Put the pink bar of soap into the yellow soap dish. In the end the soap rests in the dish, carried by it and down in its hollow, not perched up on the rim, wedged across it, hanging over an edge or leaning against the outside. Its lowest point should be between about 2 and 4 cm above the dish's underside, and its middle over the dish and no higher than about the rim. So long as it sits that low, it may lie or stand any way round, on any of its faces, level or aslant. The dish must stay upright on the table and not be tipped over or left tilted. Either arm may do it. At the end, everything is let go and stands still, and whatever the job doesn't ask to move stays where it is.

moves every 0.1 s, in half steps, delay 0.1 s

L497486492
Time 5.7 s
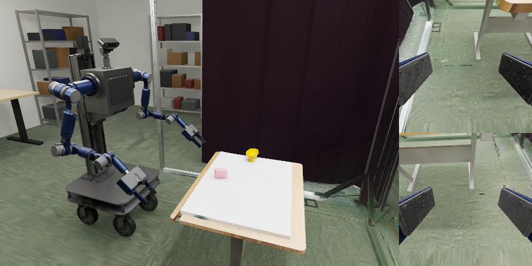C520 R436697530569568476465503406086e314645572 L504694709570567475466500406086e384645758 E500539

L501470487501498502500
L497446474504490511500
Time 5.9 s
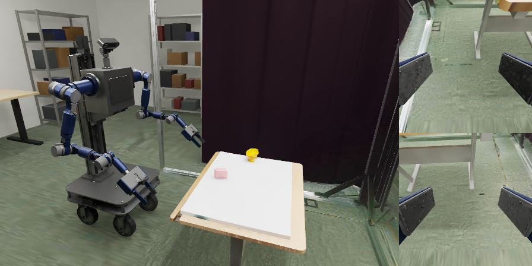C520 R436697530569568476465503406086e314645572 L503693708569568475466500406086e384645756 E500539

L494422462508484521500
L492410450507474536500
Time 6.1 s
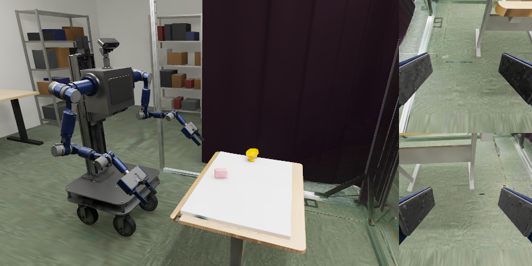C520 R436697530569568476465503406086e314645572 L502687705566573481471501404086e388644749 E500539

L490406444509464548500
L491406435505462549500
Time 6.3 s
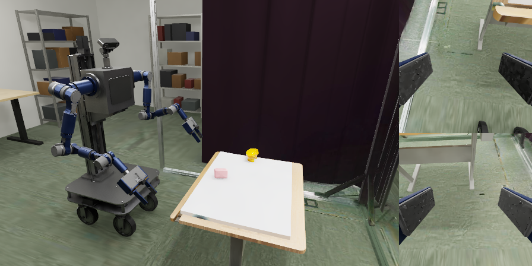C520 R436697531569568476465503406086e314645572 L500678700554584491483500401086e398641735 E500539

L490416433502462551500
L486422422497464550500
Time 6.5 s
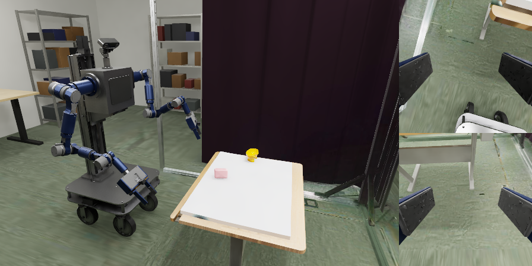C520 R436697531569568476465503406086e314645572 L498669693537593500498500400086e411631719 E500539

L485420414495464549500
L483432414493472539500
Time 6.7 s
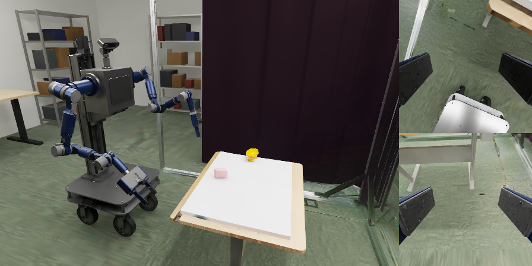C520 R436697531569568476465503406086e314645572 L495662685518598503513501401086e422617708 E500539

L486442416493482526500
L492462439496490512500
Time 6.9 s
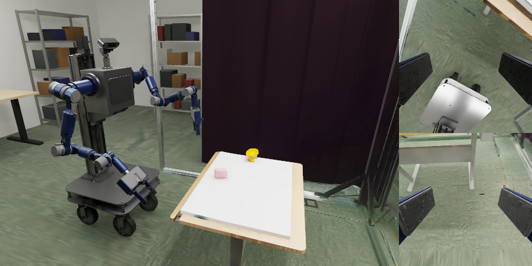C520 R436697530569568476465503406086e314645572 L493656676504600502523501403086e429604702 E500539

L499474462
L500488483
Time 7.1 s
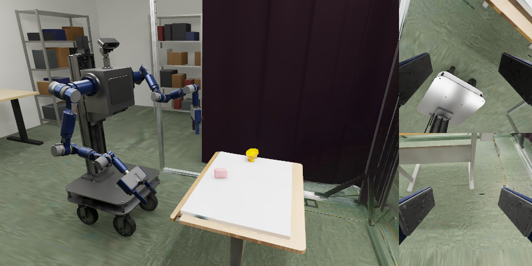C520 R436697530569568476465503406086e314645572 L491653670500600501525501403086e431598699 E500539

L504494499
L505496502
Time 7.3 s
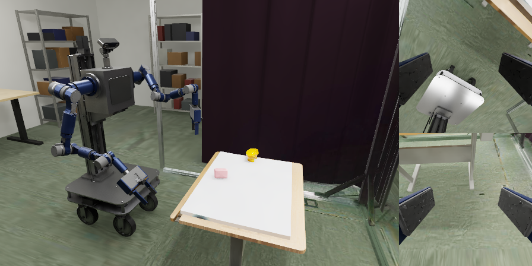C520 R436697530569568476465503406086e314645572 L491652668500600501525501403086e431597698 E500539

L504498500
L504498500
L504498500
hold
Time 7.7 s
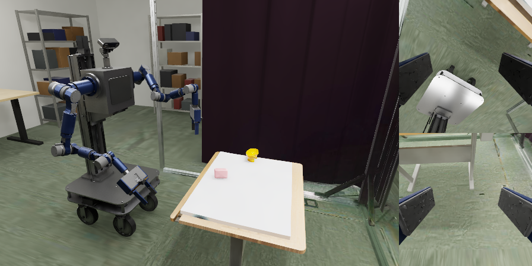C520 R436697530569568476465503406086e314645572 L491652668500600501525501403086e431597698 E500539

hold
hold
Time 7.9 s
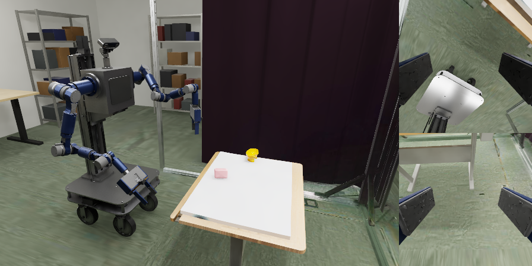C520 R436697530569568476465503406086e314645572 L491652668500600501525501403086e431597698 E500539

hold
B505500496
B510499492
B515499490
B518498488
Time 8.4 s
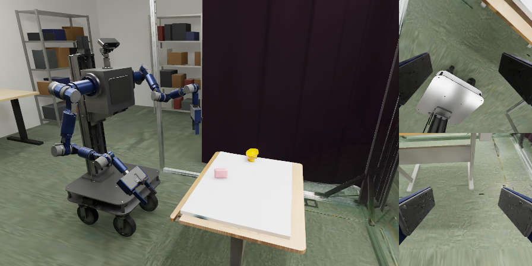C520 R436697529569568475464503407086e314645572 L492652667500600501525501403086e432597697 E500539

B519498487
B519497487
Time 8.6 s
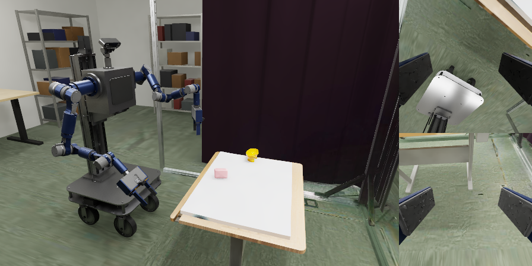C520 R437697527569568475463503407086e315645571 L494652664500600501523501403086e435597695 E500539

B519497486
B519497486
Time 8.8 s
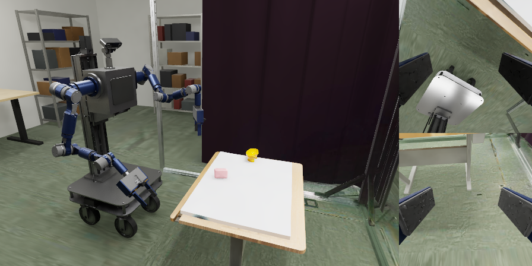C520 R437697525569568474462503408086e316645571 L496652661500600501522501402086e437597693 E500539

B519497486
B519497486
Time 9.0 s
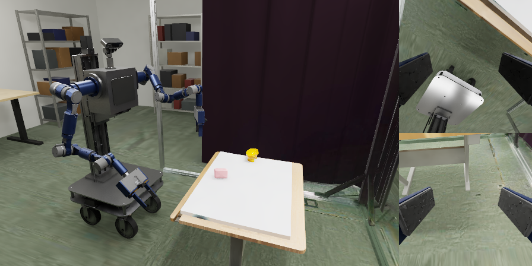C520 R437697522568568473461503408086e317645570 L499652657500600501521501402086e440597690 E500539

B519497487
B518497487
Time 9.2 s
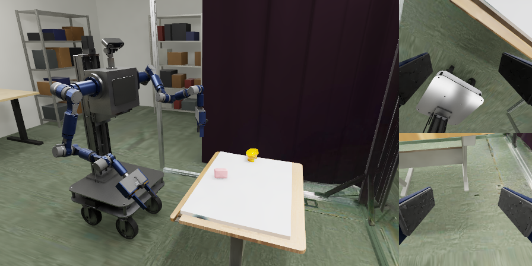C520 R437697520568568472459503409086e318645569 L501652654500600501519501402086e442597688 E500539

B518497487
B518497486
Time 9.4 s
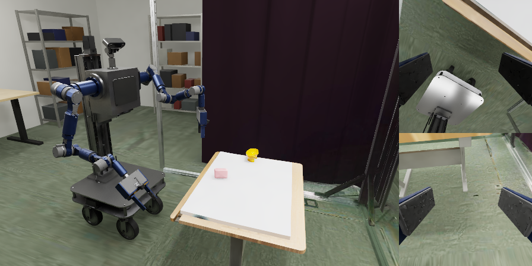C520 R438697517567568471458503409086e319645568 L503652651500600501518501402086e445597685 E500539

B519497486
B519497486
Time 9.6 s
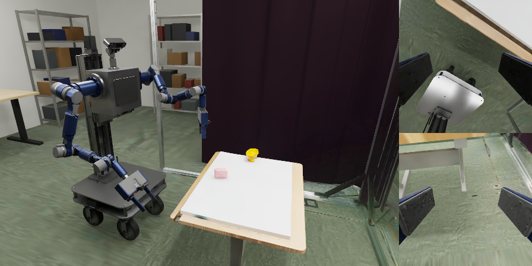C520 R438697515567568470457503410086e319645567 L504652648500600501517501401086e447597683 E500539

B519497486
B519497486
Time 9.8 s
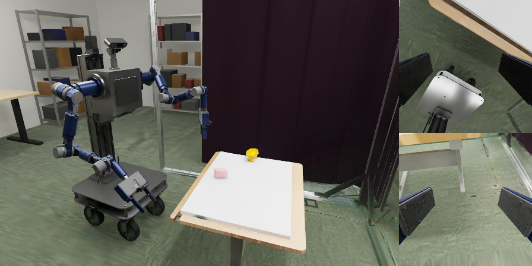C520 R438697513567568469456503410086e320645566 L506652644500600501515501401086e449597680 E500539

B519498487
B519498487
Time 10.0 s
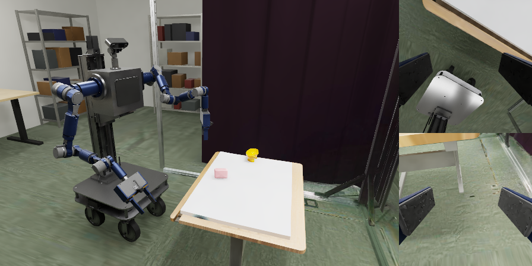C520 R438697510566568468454503411086e321645565 L508652641500600501514501401086e452597677 E500539

B519498487
B519497486
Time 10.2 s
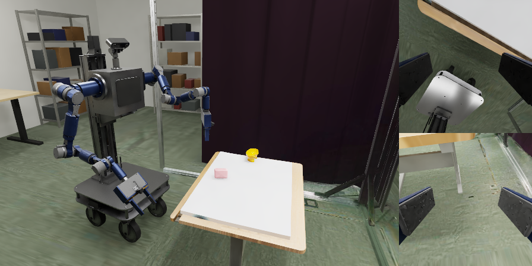C520 R438697508566568467453503412086e322645565 L510652637500600501513501401086e454597675 E500539

B519497486
B518497486
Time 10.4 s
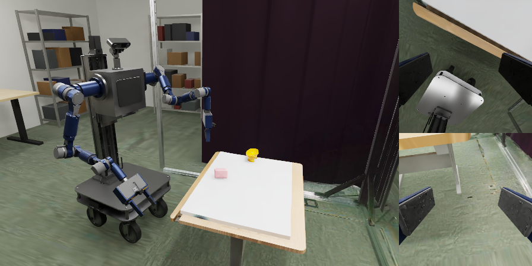C520 R438697505565568466452503412086e323645564 L512652634500600501511501401086e456597672 E500539

B518497486
B518497486
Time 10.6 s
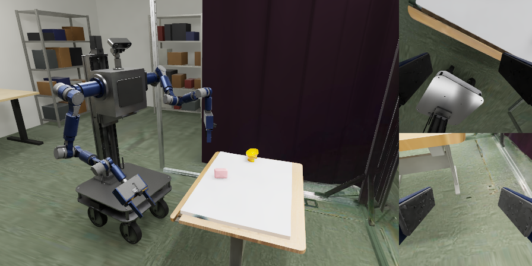C520 R438697503565568466451503413086e324645563 L514652630500600501510501401086e459597669 E500539

B519497486
B519497487
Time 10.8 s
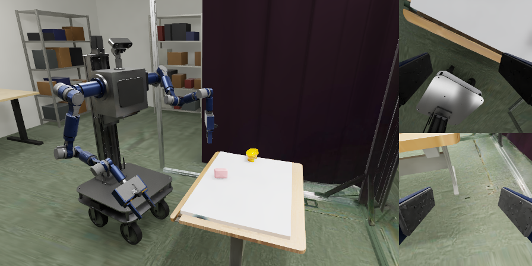C520 R438697500564568465450503414086e324645562 L515652627500600501509501400086e461597666 E500539

B519497487
B519497487
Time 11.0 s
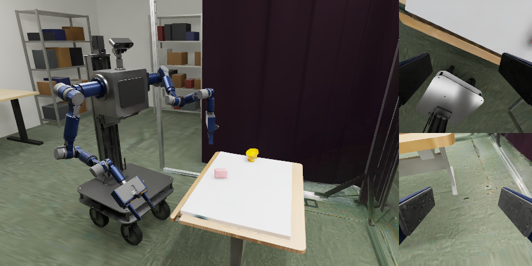C520 R438697498564568464448503414086e325645561 L517652623501600501507501400086e463597664 E500539

B519497486
B519497486
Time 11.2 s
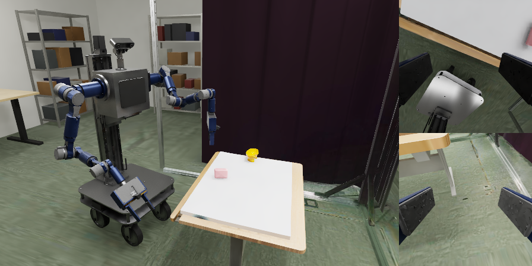C520 R438697495563568463447503415086e326645560 L518652620501600501506501400086e465597661 E500539

B519498486
B519498486
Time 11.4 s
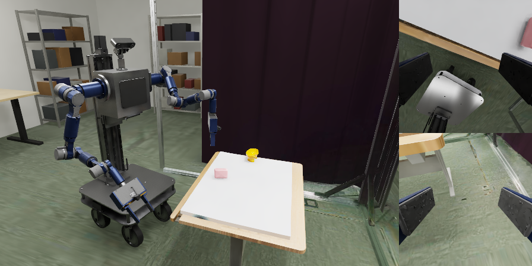C520 R437697493563568462446503416086e326645559 L520652616501600501505501400086e467597658 E500539

B519498487
B519497487
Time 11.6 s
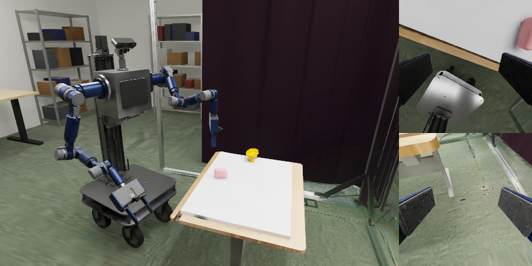C520 R437697490562568461445503417086e327645558 L521652613501600501503501400086e469597655 E500539

B519497487
B519497486
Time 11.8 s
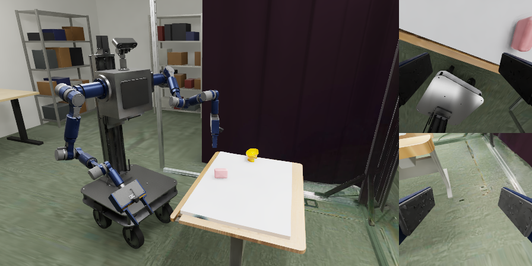C520 R437697488562568460444503417086e328645557 L523652609501600501502501400086e471597652 E500539

B519497486
B519497486
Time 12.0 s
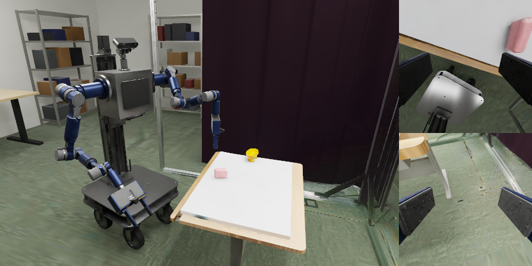C520 R437697486561568460443503418086e329645556 L524652605501600501501501400086e473597649 E500539

B519497486
B519497487
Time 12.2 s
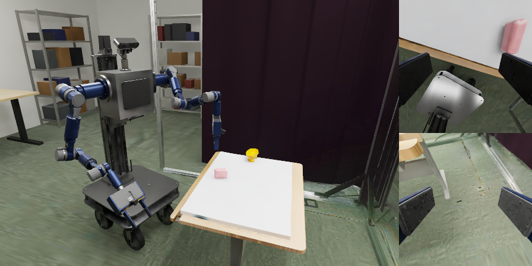C520 R436697483561568459442503419086e329645555 L525652602501600501499501400086e475597646 E500539

B519497487
B518498487
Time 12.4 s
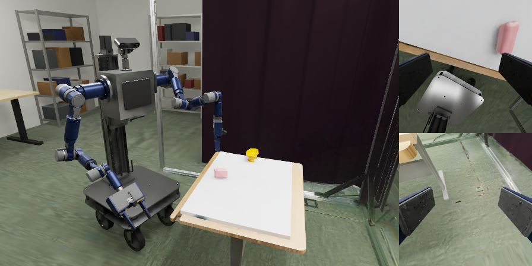C520 R436697481560568458441503420086e330645554 L527652598501600501498501400086e477597643 E500539

B518498486
B519498486
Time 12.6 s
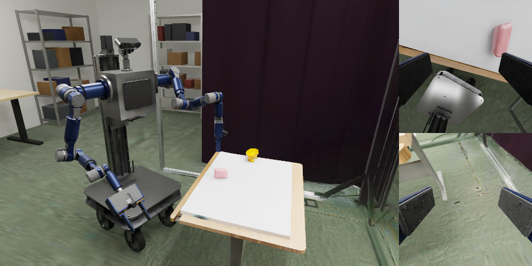C520 R436697478560568457440503420086e331645553 L528652594501600501497501400086e479597640 E500539

B519497486
B519497486
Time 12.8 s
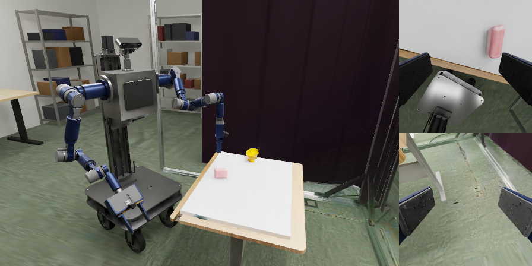C520 R435697476559568456438503421086e331645552 L529652591501600501495501400086e481597637 E500539

B519497486
B519497487
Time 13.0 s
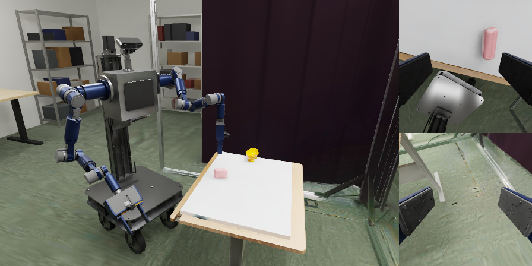C520 R435697473558568455437503422086e332645551 L530652587501600501494501400086e482597634 E500539

B519497487
B514498491
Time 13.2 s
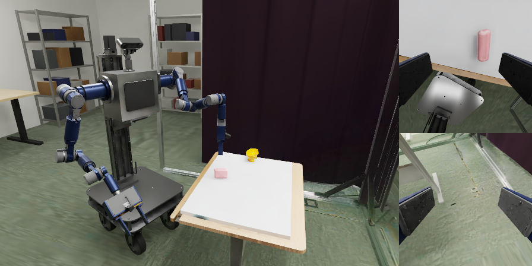C520 R434697471558568455436503423086e332645550 L531652583501600501492501400086e484597631 E500539

B509499494
hold
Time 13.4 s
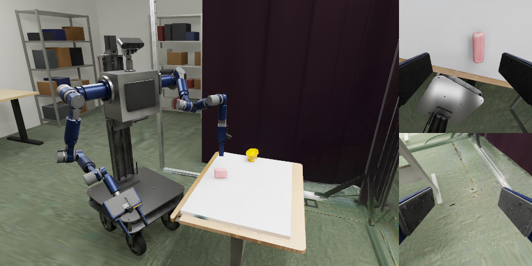C520 R434697469557568454436503424086e333645549 L532652580501600501491501400086e485597629 E500539

hold
hold
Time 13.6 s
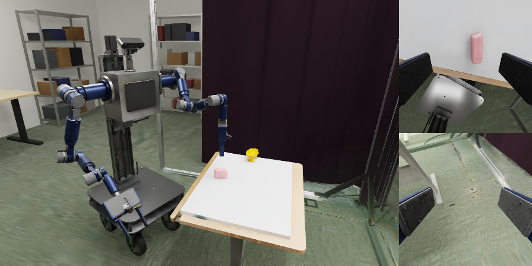C520 R434697468557568454435503424086e333645549 L532652580501600501491501400086e486597628 E500539

hold
hold
L502510496500500503485
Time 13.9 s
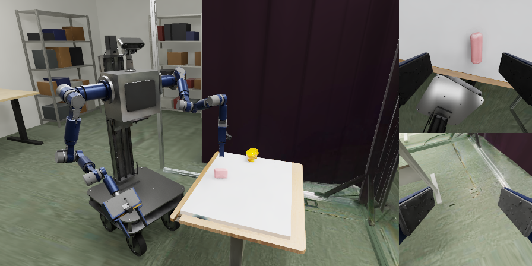C520 R434697468557568454435503424086e333645549 L532652579501600501491501400086e486597628 E500539

L502520490500500503485
L506538479500494500495
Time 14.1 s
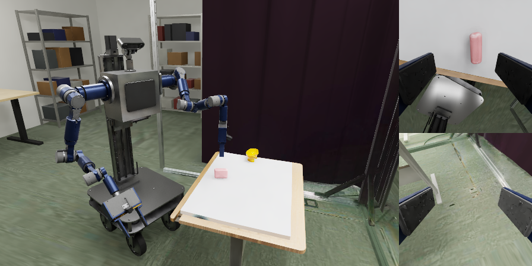C520 R434697468557568454435503424086e333645549 L533653579500600501491501400075e487596628 E500539

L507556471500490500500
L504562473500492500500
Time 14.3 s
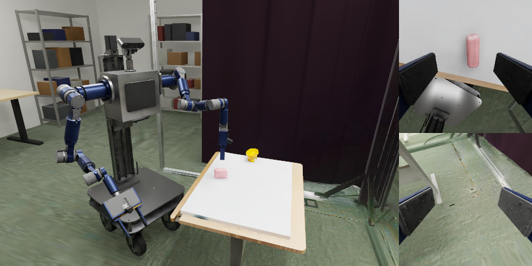C520 R434697468557568454435503424086e333645549 L533659576500600501494501400073e488595628 E500539

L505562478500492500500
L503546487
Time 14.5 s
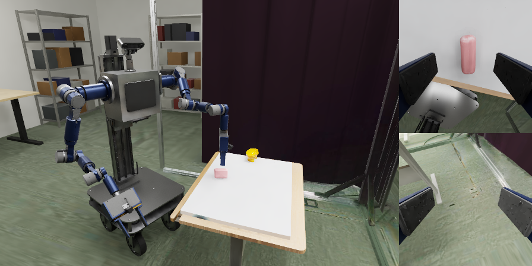C520 R434697468557568454435503424086e333645549 L533666573499600501497501400073e489593628 E500539

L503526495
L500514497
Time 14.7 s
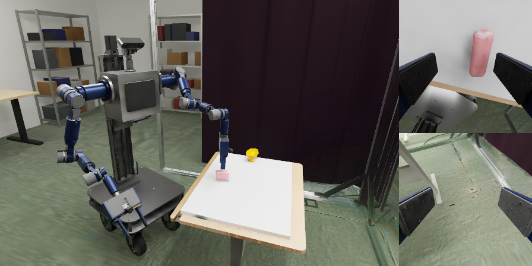C520 R434697468557568454435503424086e333645549 L534670572499600501498501400073e490592628 E500539

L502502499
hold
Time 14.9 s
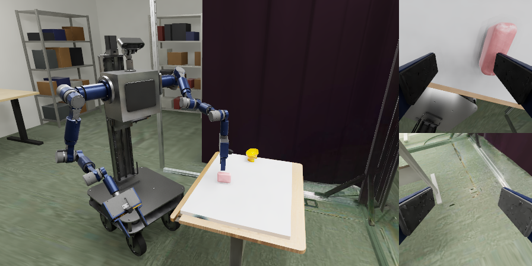C520 R434697468557568454435503424086e333645549 L534671572499600501498501400073e491592628 E500539

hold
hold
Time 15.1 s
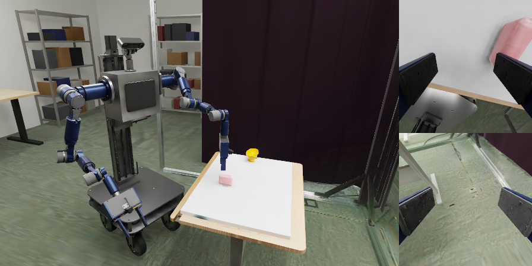C520 R434697468557568454435503424086e333645549 L534671572499600501498501400073e491591628 E500539

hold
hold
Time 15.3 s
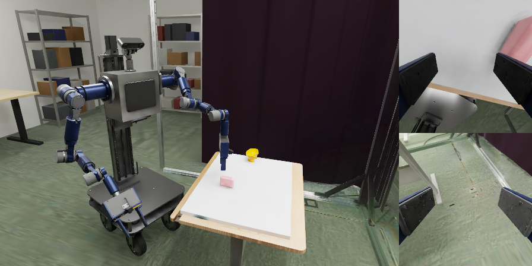C520 R434697468557568454435503424086e333645549 L534671572499600501498501400073e491591628 E500539

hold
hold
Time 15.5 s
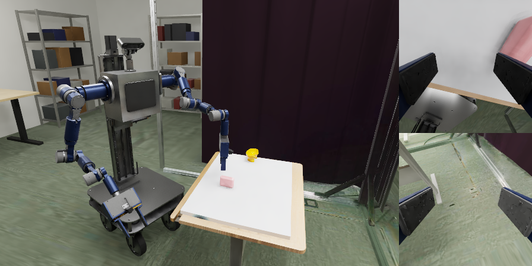C520 R434697468557568454435503424086e333645549 L534671572499600501498501400073e491591628 E500539

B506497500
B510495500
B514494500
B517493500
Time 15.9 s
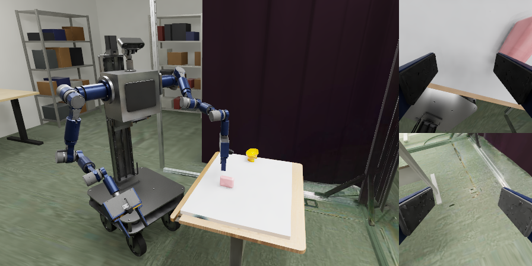C520 R434697467557568454435503424086e333645548 L534671571499600501498501400073e492591627 E500539

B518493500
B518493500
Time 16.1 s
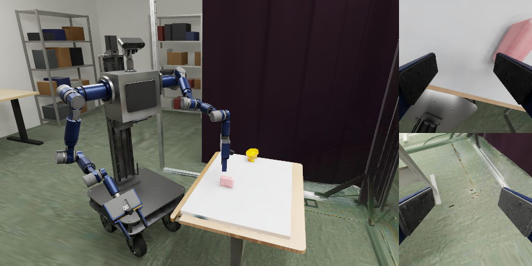C520 R436697465557568454435503424086e335645546 L535671569499600501498501400073e493591625 E500539

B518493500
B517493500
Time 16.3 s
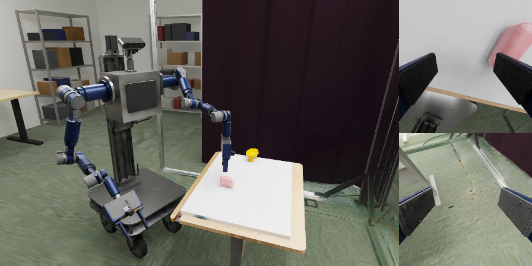C520 R437697463557568454435503424086e336645544 L537671567499600501498501400073e494591623 E500539

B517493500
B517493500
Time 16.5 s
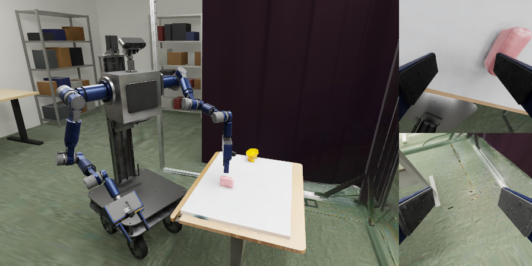C520 R438697461557568454435503424086e337645542 L538671565499600501498501400073e495591621 E500539

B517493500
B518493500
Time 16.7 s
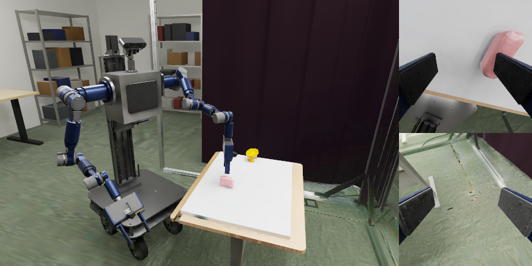C520 R439697459557568454435503424086e338645540 L539671562499600501498501400073e496591619 E500539

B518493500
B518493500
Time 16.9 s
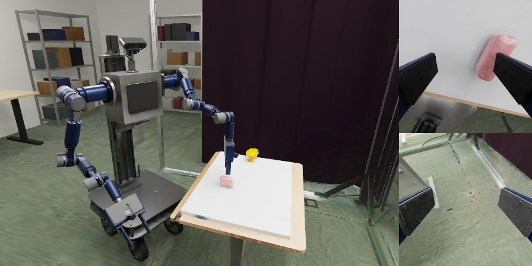C520 R440697457557568454435503424086e339645537 L540671560499600501498501400073e497591617 E500539

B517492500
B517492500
